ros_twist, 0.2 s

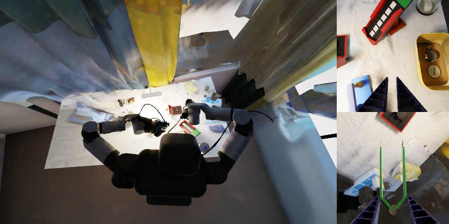R 464 -159 202, 49 -8 -87, 61 74 28, 41. L 266 40 132, 3 -65 -76, -100 -8 3, 16. Camera 42 21 1297, 30 0 -95, 3 -100 1

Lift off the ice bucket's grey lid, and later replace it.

right_twist: {linear: {x: -0.001, y: -0.008, z: -0.008}, angular: {x: -0.12, y: 0.08, z: -0.26}}
right_gripper: {position: 0.040}
left_twist: {linear: {x: -0.037, y: -0.086, z: 0.012}, angular: {x: -0.12, y: 0.01, z: -0.10}}
left_gripper: {position: 0.017}
